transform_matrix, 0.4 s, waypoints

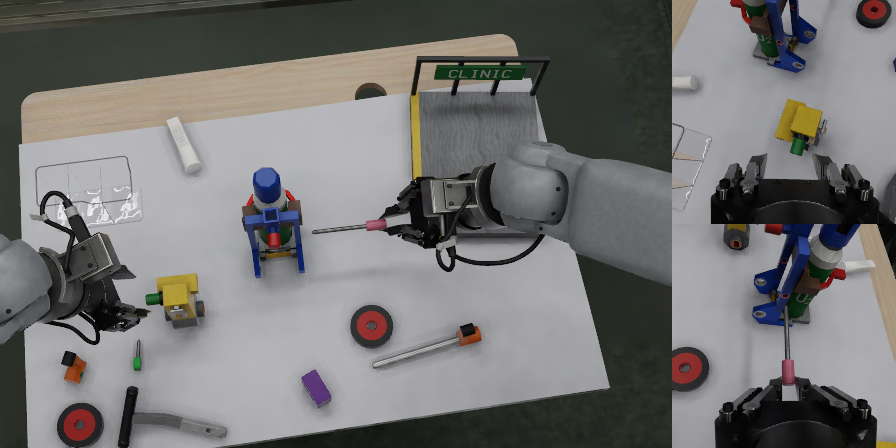R 533 -98 88, 23 49 -84, 97 -2 25, 14. L 472 238 114, 19 -30 -94, -95 -30 -10, 50. Camera 107 29 1270, 35 -5 -94, -14 -99 0
right matrix: -0.105 0.967 0.231 0.533 0.872 -0.022 0.489 -0.098 0.478 0.253 -0.841 0.088; gripper: 0.014
left matrix: 0.254 -0.948 0.191 0.472 -0.906 -0.302 -0.297 0.238 0.340 -0.097 -0.935 0.114; gripper: 0.050

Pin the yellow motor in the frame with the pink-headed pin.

right matrix: -0.108 0.967 0.231 0.533 0.872 -0.020 0.489 -0.098 0.477 0.254 -0.841 0.088; gripper: 0.000
left matrix: 0.498 -0.789 0.359 0.450 -0.726 -0.606 -0.325 0.242 0.474 -0.099 -0.875 0.113; gripper: 0.049
